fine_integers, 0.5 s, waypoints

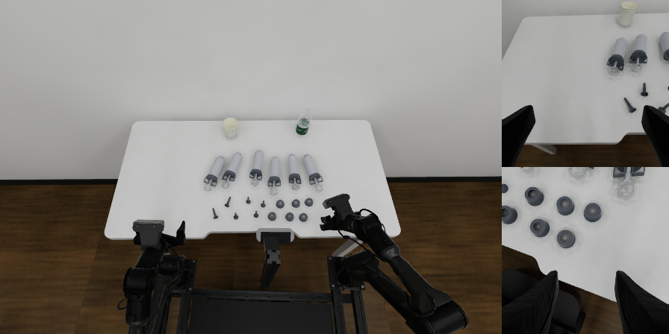R 159 -244 144, 42 18 -89, 34 -94 -3, 47. L 106 306 249, 83 -3 -56, -2 -100 2, 96. Camera -164 45 1079, 50 -1 -87, -1 -100 0
15907,-24443,14392,-29101,-4918,-7013,4739,10647,30601,24876,27523,-156,14631,9600

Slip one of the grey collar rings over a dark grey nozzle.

21124,-18199,6393,-29375,-7394,-3513,4695,10647,30601,24876,27522,-156,14631,9600
